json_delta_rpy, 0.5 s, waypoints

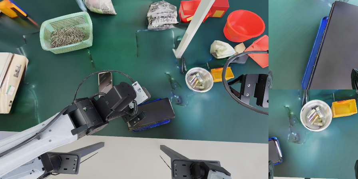R 278 -346 309, 47 3 -88, 4 -100 -1, 98. L 259 -41 126, 33 -48 -81, -81 -59 2, 97. Camera 152 -50 619, 32 4 -95, 4 -100 -2

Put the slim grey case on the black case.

{"right": {"position": {"x": 0.1, "y": 0.0, "z": 0.2}}, "left": {"position": {"x": 83.1, "y": 132.8, "z": -37.2}, "rotation": {"roll": -1.7, "pitch": 0.8, "yaw": 39.1}, "grip": 1.00}}
